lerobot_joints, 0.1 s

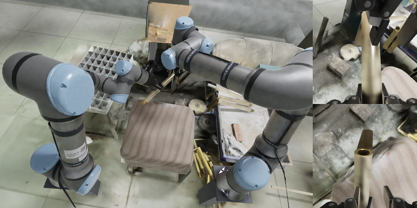R joints -48 -105 -94 -71 95 83, 503 -89 295, -6 7 -100, -66 -76 -1, 38. L joints -109 -108 -123 -5 61 15, 472 -40 235, 30 -61 -73, -73 -64 24, 28. Camera -198 -26 1033, 57 2 -82, 6 -100 3
{"right_j1.pos": -47.7, "right_j2.pos": -104.9, "right_j3.pos": -94.2, "right_j4.pos": -70.7, "right_j5.pos": 95.2, "right_j6.pos": 83.1, "right_grip.pos": 43, "left_j1.pos": -108.7, "left_j2.pos": -108.1, "left_j3.pos": -123.4, "left_j4.pos": -5.5, "left_j5.pos": 61.0, "left_j6.pos": 15.2, "left_grip.pos": 32}

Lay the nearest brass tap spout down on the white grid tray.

{"right_j1.pos": -52.1, "right_j2.pos": -102.6, "right_j3.pos": -97.5, "right_j4.pos": -71.7, "right_j5.pos": 94.7, "right_j6.pos": 58.4, "right_grip.pos": 40, "left_j1.pos": -100.4, "left_j2.pos": -104.2, "left_j3.pos": -127.4, "left_j4.pos": -6.9, "left_j5.pos": 58.7, "left_j6.pos": 18.3, "left_grip.pos": 0}
